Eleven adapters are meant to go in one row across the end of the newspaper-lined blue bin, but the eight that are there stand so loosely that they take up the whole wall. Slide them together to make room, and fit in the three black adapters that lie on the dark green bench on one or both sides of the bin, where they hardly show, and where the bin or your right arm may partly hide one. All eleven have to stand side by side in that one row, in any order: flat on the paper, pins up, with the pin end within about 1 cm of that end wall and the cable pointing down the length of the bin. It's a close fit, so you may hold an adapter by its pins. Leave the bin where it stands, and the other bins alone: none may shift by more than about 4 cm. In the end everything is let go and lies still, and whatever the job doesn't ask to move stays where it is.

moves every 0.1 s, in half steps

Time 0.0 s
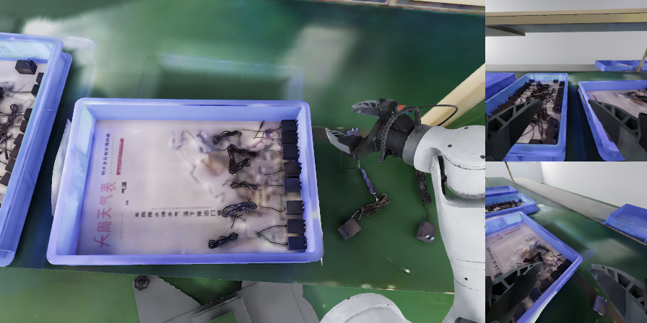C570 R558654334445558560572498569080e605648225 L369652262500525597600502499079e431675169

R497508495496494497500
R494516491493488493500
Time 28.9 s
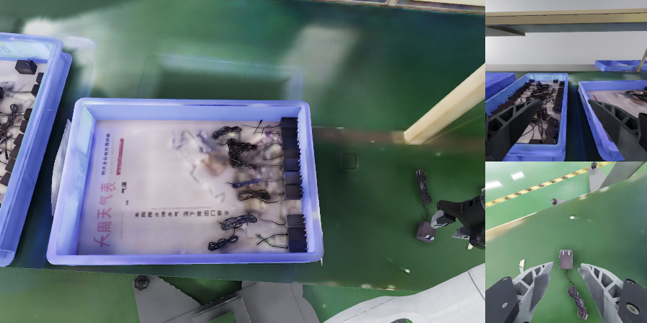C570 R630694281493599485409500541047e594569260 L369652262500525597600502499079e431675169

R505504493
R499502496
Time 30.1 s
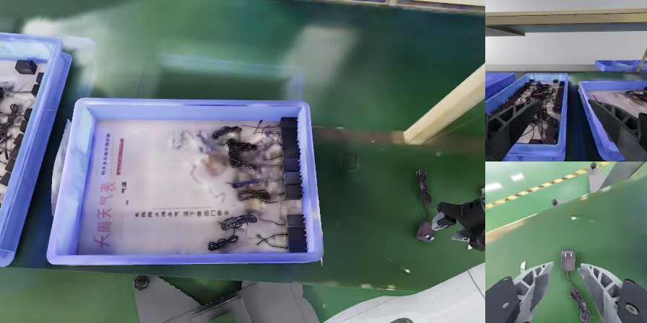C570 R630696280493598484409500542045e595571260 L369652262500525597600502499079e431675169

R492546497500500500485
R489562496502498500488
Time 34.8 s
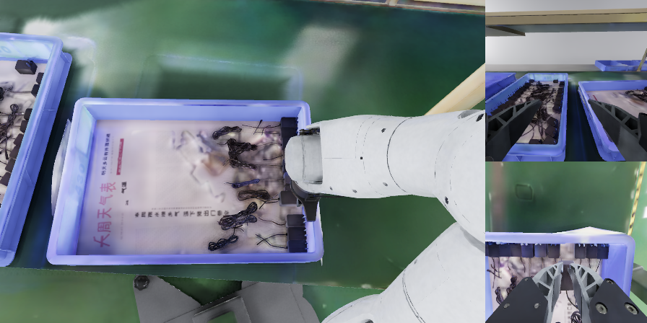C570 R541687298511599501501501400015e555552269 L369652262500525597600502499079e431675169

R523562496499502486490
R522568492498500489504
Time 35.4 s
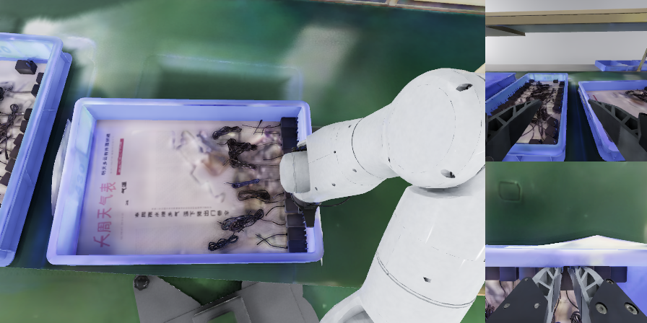C570 R547703298518598501501500400015e552563282 L369652262500525597600502499079e431675169

R505530497
R503518496498500502490
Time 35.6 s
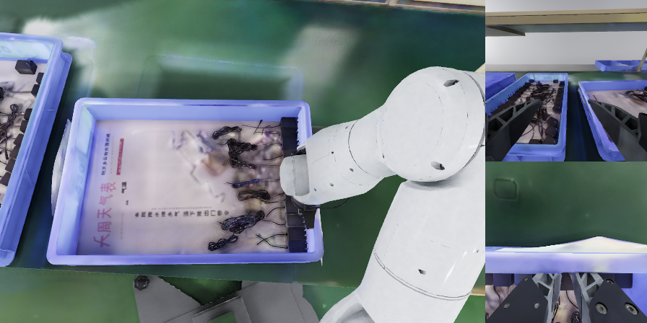C570 R547706298517598501501500400015e552565284 L369652262500525597600502499079e431675169

R500510500
R502506502500502500504
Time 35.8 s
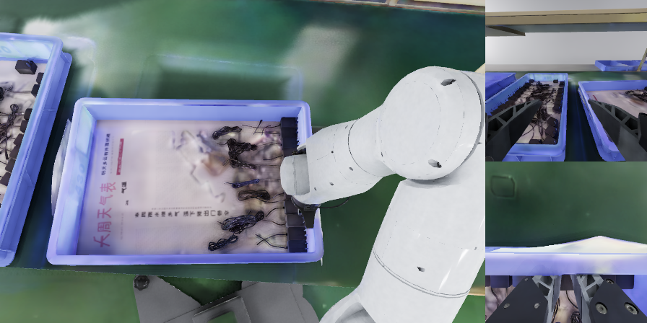C570 R547706298517599500501500400015e552566285 L369652262500525597600502499079e431675169

hold
R500500498500500500490
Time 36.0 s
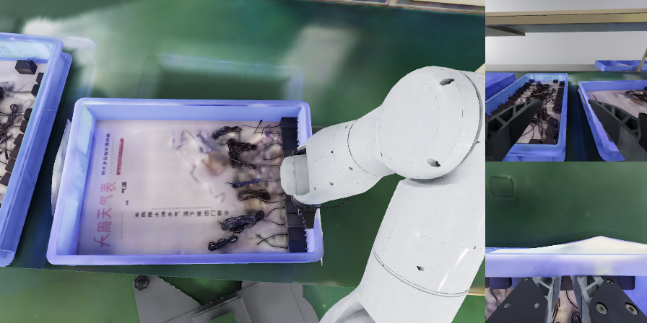C570 R547707298517599500501500400015e552566285 L369652262500525597600502499079e431675169

hold
R500500500500500500504
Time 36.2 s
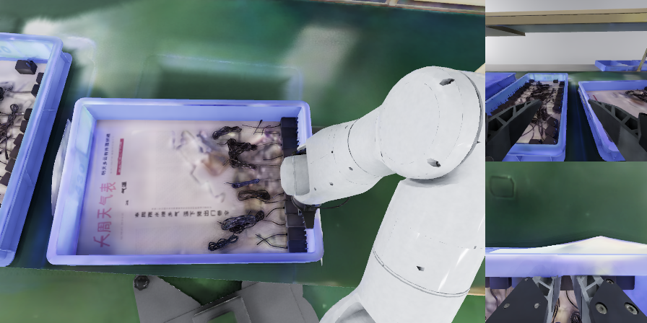C570 R547707298517599500501500400015e552566285 L369652262500525597600502499079e431675169

R500500500500500500514
R500498500500500500510
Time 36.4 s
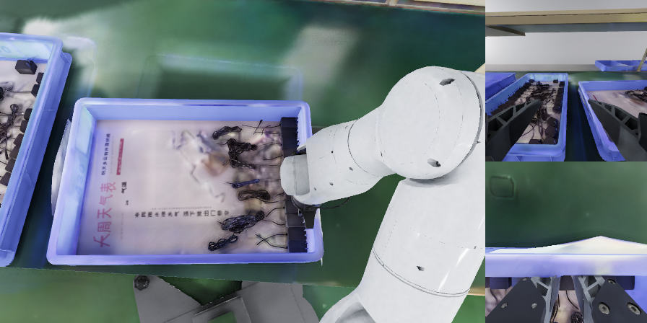C570 R547707298517599500501500400021e552566285 L369652262500525597600502499079e431675169

R498492500500500500506
R498486500
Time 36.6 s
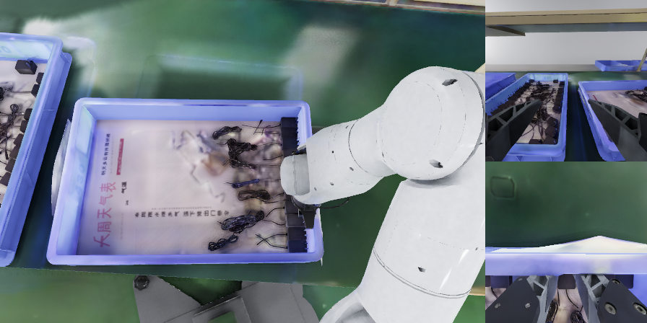C570 R547706298517599500501500400024e552565284 L369652262500525597600502499079e431675169

R490464500
R486446501
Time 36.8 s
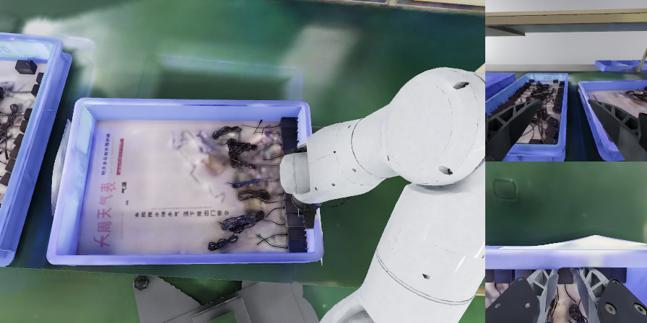C570 R546702297517598499501499400024e552562282 L369652262500525597600502499079e431675169

R471428505
R460416505
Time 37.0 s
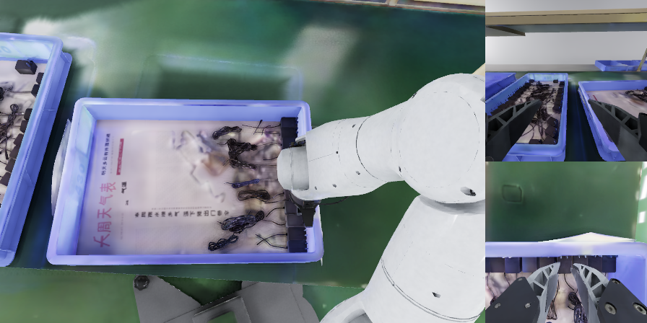C570 R543695297517598499500498400024e552557276 L369652262500525597600502499079e431675169

R456420506
R458428507
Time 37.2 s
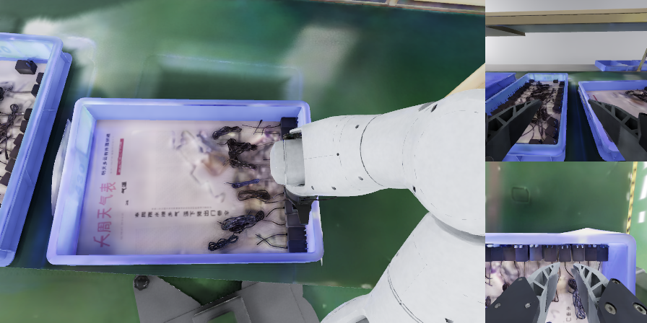C570 R539687297517598499500499400024e551552271 L369652262500525597600502499079e431675169

R471452505
R482470507
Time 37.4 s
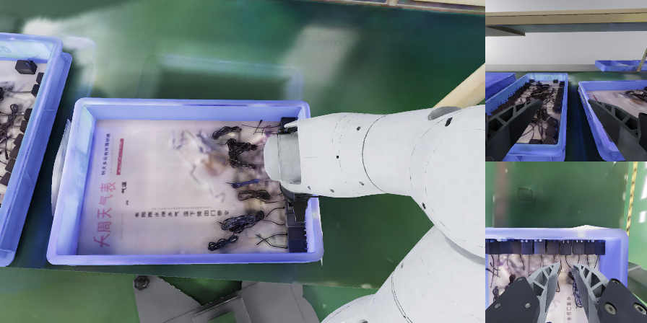C570 R537683297517599500501500400024e550550267 L369652262500525597600502499079e431675169

R491486503
R495494503
